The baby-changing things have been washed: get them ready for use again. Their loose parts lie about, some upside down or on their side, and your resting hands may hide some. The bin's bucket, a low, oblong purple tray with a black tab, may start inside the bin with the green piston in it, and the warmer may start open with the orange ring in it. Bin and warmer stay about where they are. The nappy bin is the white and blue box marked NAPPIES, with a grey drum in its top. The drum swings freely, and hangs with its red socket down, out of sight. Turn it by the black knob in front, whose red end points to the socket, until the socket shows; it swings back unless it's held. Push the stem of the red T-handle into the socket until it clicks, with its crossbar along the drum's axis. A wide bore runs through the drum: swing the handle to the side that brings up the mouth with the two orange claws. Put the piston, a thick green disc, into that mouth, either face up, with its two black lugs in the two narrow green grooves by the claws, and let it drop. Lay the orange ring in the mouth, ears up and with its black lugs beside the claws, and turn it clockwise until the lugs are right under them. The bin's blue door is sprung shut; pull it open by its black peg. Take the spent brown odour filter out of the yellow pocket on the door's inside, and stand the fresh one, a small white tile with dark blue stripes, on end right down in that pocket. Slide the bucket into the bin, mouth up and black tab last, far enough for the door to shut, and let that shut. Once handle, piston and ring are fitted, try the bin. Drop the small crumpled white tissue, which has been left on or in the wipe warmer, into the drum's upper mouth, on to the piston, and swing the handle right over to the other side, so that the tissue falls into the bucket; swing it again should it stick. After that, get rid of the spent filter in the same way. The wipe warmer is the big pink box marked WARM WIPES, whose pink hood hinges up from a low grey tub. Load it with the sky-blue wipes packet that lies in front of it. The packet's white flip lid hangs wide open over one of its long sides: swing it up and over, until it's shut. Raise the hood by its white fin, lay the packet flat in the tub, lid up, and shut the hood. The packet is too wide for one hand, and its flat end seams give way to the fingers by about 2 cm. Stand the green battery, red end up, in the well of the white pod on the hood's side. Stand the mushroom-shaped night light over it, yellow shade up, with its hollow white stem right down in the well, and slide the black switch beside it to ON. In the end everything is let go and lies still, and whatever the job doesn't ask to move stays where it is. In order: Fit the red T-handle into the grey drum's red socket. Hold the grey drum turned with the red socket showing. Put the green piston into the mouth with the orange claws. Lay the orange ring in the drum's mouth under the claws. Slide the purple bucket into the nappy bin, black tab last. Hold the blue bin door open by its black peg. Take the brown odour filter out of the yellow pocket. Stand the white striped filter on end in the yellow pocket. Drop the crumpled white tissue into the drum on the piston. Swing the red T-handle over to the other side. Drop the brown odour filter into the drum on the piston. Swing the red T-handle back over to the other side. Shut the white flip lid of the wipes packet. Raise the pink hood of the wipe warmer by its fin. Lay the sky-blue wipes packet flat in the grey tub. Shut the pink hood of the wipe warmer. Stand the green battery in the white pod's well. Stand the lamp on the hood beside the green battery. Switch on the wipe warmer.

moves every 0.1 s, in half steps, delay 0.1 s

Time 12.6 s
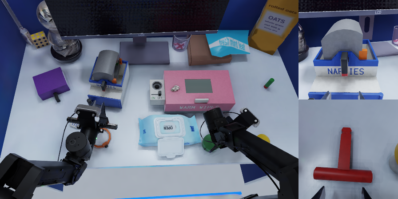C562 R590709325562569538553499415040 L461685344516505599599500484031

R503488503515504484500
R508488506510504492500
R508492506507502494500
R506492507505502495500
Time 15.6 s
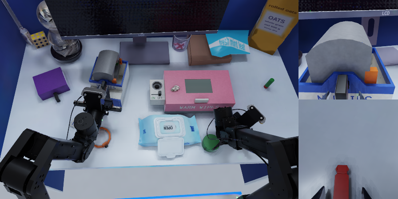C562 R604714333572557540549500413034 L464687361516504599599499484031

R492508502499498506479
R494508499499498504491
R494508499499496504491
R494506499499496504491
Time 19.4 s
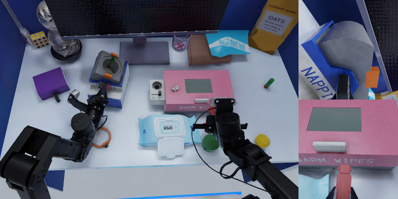C562 R560687333495563578600503504016 L463687362520501598536407494011

R458464540511458495490 L502498500494502454490
R456466543511458495490 L502498500494502454490
R452468544511458495490 L502500500494502454490
R451470546511458495490 L502500500494502454490
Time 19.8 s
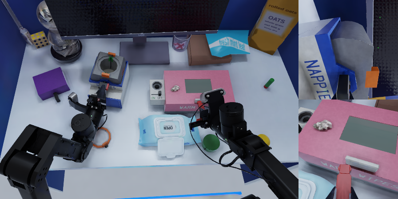C562 R550684338473563573595504532016 L463687362520500598510400498011

R445472549512458497490 L502498500495502470490
R444474552514458497490 L502498500499502486490
R440476552514458497490
R438478553514460497490
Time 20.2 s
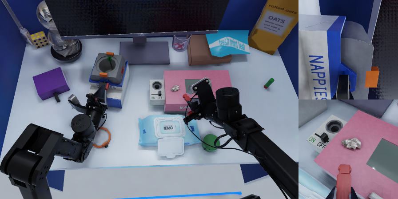C562 R539683345452562562582505557016 L463687362520499598494400500011

R459480538512474497490
R459484538512474497490
R448486544512470497490
R454490541509474496490
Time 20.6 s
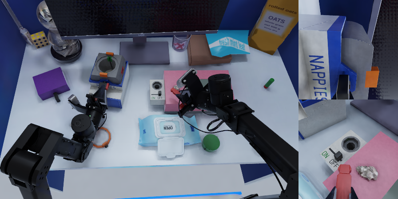C562 R529683352440560552568505573016 L463687362520499598494400500011

R453492539509474496490
R447492545509472496490
R448494542510474498490
R448494540508472498490
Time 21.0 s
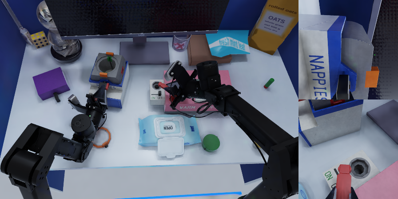C562 R519684358431560540553504584016 L463687362520499598493400500011

R442494544510470498490
R446494541510472498490
R443496539507472496490
R444496543507472496490
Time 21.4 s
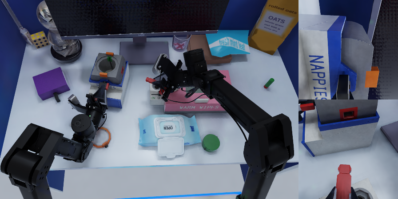C562 R508685366424559527537504593016 L463687362520499598493400500011

R447498539508472498490
R470498521508482498490
R477494515508488498490
R472488521508488498490
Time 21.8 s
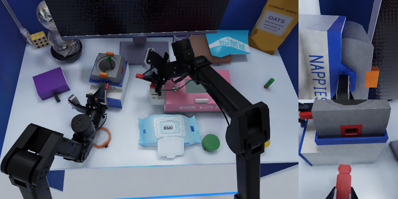C562 R499686371421559516523504597016 L463687362520499598493400500011

R468490522508488498490
R474496514505490497490
R488494511506494499490
R490490508508498498490
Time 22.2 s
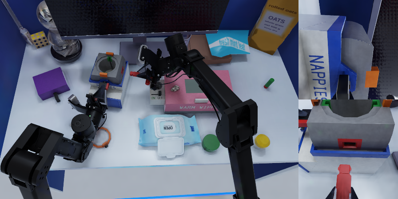C562 R494687373420560511516504599016 L463687362520499598493400500011

R488488511508500500490
R484488512508500498490
R484490512508500498490
R486492511508502498490
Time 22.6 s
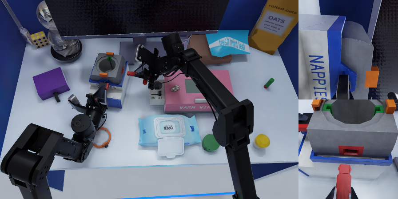C562 R491686374420559510514503599016 L463687362520499598493400500011

R490492512508502498490
R495490513508502498490
R501490514508504498490
R503490512507504496490
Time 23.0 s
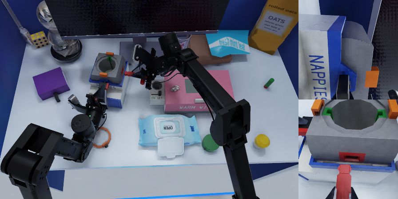C562 R489687374420559509514504599016 L463687362520499598493400500011

R503490512508504498490
R503490512508502498490
R502490508508502498490
R501490506
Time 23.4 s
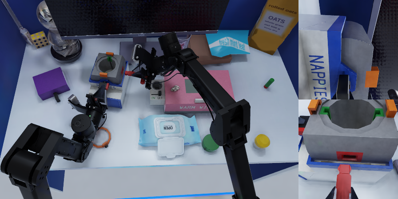C562 R489687375420559510515503599016 L463687362520499598493400500011

R501492504
R500492502
R498492500
R498494500
